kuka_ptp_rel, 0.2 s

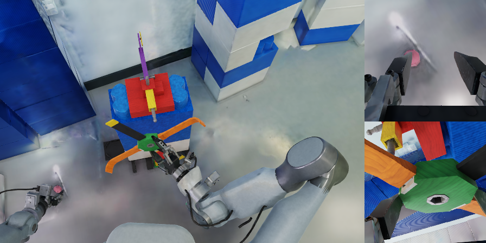R joints -137 -59 59 134 -152 26 -70, 406 54 551, 69 72 0, -19 18 -97, 82. L joints 92 -13 0 -89 -74 -5 -4, 318 496 116, 58 -5 -81, -10 -99 -2, 51. Camera 52 -42 1570, 40 0 -92, 4 -100 2

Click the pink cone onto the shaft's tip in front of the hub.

R: PTP_REL {A1 1.72, A2 1.13, A3 -1.06, A4 -1.07, A5 -2.06, A6 -2.10, A7 -0.36}
R: GRIP(70.0)
L: PTP_REL {A1 -1.12, A2 -2.36, A3 0.19, A4 2.96, A5 0.17, A6 0.65, A7 0.96}
L: GRIP(52.1)
